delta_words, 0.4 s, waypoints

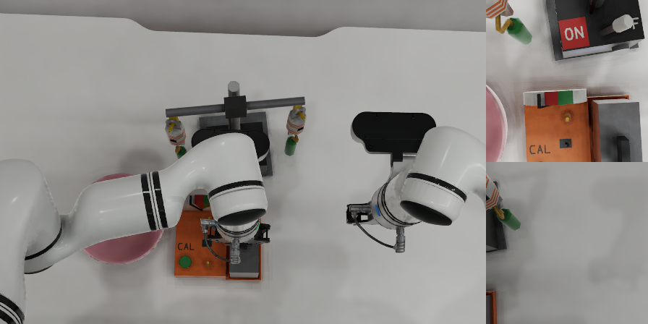R 188 894 203, 1 99 11, 100 0 -1, 37. L -6 937 182, 1 100 2, 100 -1 -5, 27. Camera 1057, 0 95 31, 100 0 0

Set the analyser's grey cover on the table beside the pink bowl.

R right 6 up 3 near 5 tipnear 2 cw 1 open 1 L right 7 down 3 near 2 tipnear 1 ccw 2 close 1
